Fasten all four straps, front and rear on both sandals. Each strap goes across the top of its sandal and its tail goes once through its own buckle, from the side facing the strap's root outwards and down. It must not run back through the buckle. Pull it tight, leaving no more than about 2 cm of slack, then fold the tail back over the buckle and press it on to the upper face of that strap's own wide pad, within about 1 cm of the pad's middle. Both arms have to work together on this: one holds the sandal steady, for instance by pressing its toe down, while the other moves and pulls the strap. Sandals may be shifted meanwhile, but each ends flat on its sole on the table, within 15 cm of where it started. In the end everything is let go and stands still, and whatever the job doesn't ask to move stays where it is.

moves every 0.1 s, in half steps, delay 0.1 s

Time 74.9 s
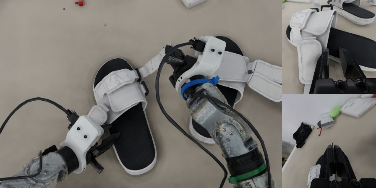C563 R517639350464525590579560515002e551638270 L487659312564544563570501428018e435616252

R459476490518484460499 L473522471478494520500
R459482490518484460499 L477504470480496516500
R457486488516484457499 L471484467485496511500
R457490488514484457499 L471462469492498503500
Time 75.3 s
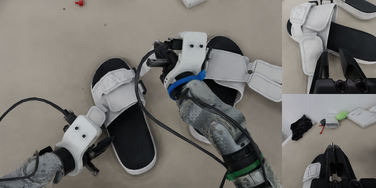C563 R511634349462524589589537528002e552635273 L483659309558555561572502430018e434611250

R459498486512482457499 L460448476500498496500
R461502486512482459499 L453438483509500493500
R473504489507488471499 L465458491509500495500
R471504487507486473499 L458466502509500493500
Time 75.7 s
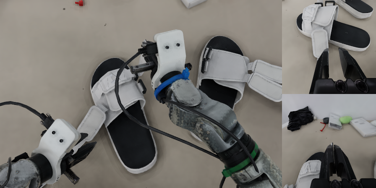C563 R505632348461525588592512537002e551631275 L475652305557555560572500431018e431604243

R467506485507484467499 L445468511509498491500
R473506487507488473499 L444474515509494495500
R471510487507488473499 L447478527511496493500
R469510485507486469499 L440480540513496491500
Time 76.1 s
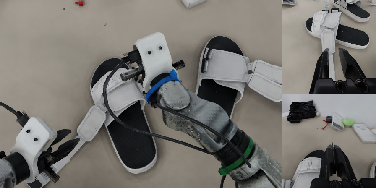C563 R500632346459527587590495544002e550629277 L468648305561550561571499430018e430601240

R473510487505486472499 L444484539511494495500
R475514486503488474499 L457484550508494497490
R475516486505488472499 L466484565508496497490
R475518486505490472499 L463486573508494497495
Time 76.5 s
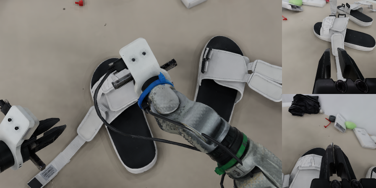C563 R496633344458530586584479549002e549627279 L462646312564544563571499430011e431604243

R471522483507488467499 L465490547506492499500
R470526481508486463499 L474492522504492500500
R472532481510486457499 L483490508502494500500
R474536479508488457499 L489490505
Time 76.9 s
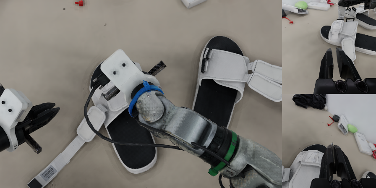C563 R492635342457532584576463553002e547625280 L459645319563541565572499430007e432608248

R485526487505492470499 L491492505
R491524489505492472499 L491492507
R493524491505492472499 L491494505
R493524491505494472499 L494496503
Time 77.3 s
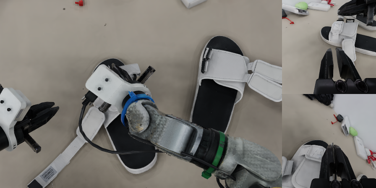C563 R488639339458536583563446556002e544623280 L459645319564541565572499431007e432607248

R495520493502496482499 L496496502
R495516493500496484499
R496516496500496482499
R497518494502494480499
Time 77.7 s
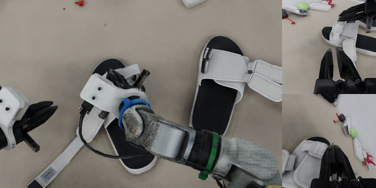C563 R486642337459539582553437556002e543622281 L458645319563541566573499431007e432607248

R497520494502494478499
R497516494500494482499
R498510498499498488499
R500506500
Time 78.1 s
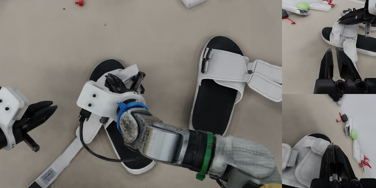C563 R485644336460542582544431557002e542621281 L458644319563541566573499431007e432607248

R500504500
R500504500
R502504500
R502504500
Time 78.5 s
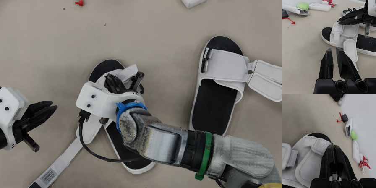C563 R485645336460542582543430557002e541621281 L458644319563541566573499431007e432607248

R502504500
hold
hold
hold
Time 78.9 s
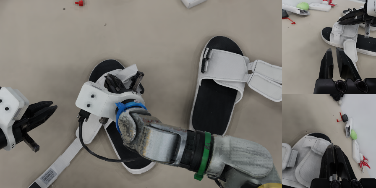C563 R485645336461543581543430557002e541621281 L458644319563541566573499431007e432607248

hold
R494502499
R486502501
R483502504
R482502502
R484500500500498502514
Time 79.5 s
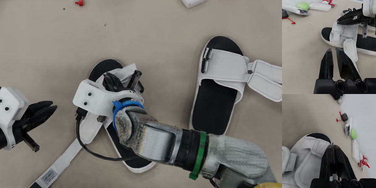C563 R484645337463543582543429556002e539621281 L458644319563541566573499431007e432607248

R486498499500498502507
R490496495500498500507
R496490496
R503482488
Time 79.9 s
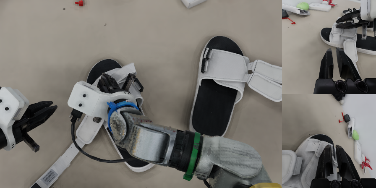C563 R482646336462545581542431558010e537621281 L458644319563541566573499431007e432607248

R506474478
R509466467
R512464457
R520462462497496510500
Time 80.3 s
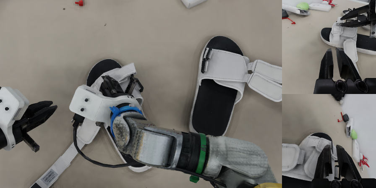C563 R484643332462545581542430558012e540621281 L458644319563541566573500431007e432607248

R527464468490496517500
R536472483481492528506 L504500502
R537482494474488540506 L506500503500500502500
R542488504467486547508 L527496513493500507500
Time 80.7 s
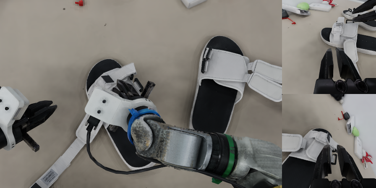C563 R491639329457548576547440565016e549621281 L458644320562541567573500432007e432607248

R534490505465482553505 L546494523487502511500
R535488507465482555507 L573496533480502516500
R541488512464484557505 L587504539474500522500
R545486516464486557506 L594508545474500522500
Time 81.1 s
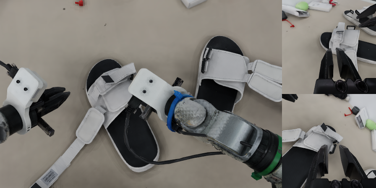C563 R500641330440551562553467578024e562622277 L464641325560546566574500432007e434605252

R546484519465488555500 L590514547474498522500
R529482515480492536500 L549516531483496514500
R513482509494498520500 L509512511491494507500
R502486504501500508500 L494508501
